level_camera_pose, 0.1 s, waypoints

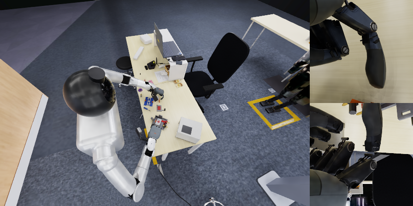R -34 961 369, -9 90 43, 30 -39 87, 34, tips 22 90 50, 6 150 132, -22 87 78, -43 102 82, -63 120 75. L 51 1054 757, 1 96 -27, -100 0 -4, 31, tips 20 -59 62, 15 -137 137, -18 -101 59, -38 -117 63, -56 -130 67. Camera 1081, 0 83 56, 100 0 0
R491740342491590543530461587034t500500500i500500500m500500500r500500500l500500500 L513763439501596473400500496031t500500500i500500500m500500500r500500500l500500500

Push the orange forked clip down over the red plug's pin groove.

R491740342491590542530462588042t500501499i500499500 L513765439501596474400500497034t500499502i500501500
